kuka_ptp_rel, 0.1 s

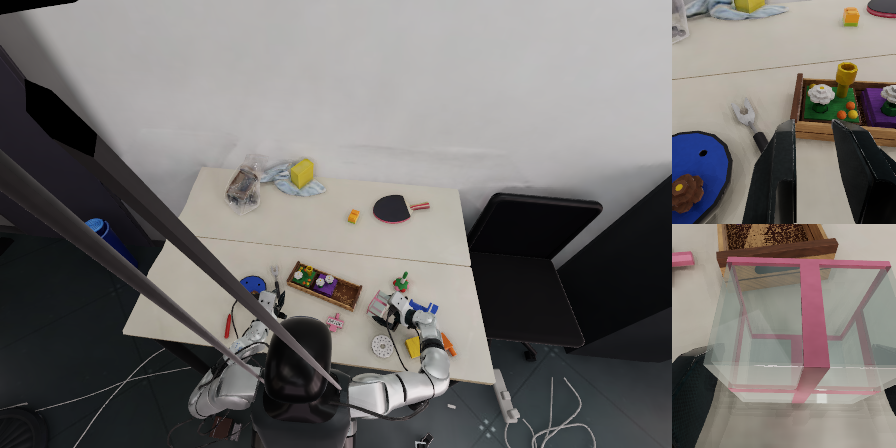R joints -36 -69 48 32 58 -15 56, 308 -204 37, 43 74 -51, 86 -50 0, 82. L joints -2 39 -12 -45 -44 32 32, 297 132 106, 95 -18 -26, -19 -98 0, 22. Camera -119 -57 1012, 62 3 -79, 8 -100 3

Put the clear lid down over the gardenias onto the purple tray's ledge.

R: PTP_REL {A1 -0.08, A2 0.11, A3 0.00, A4 0.18, A5 -0.06, A6 0.01, A7 0.12}
R: GRIP(82.6)
L: GRIP(20.8)
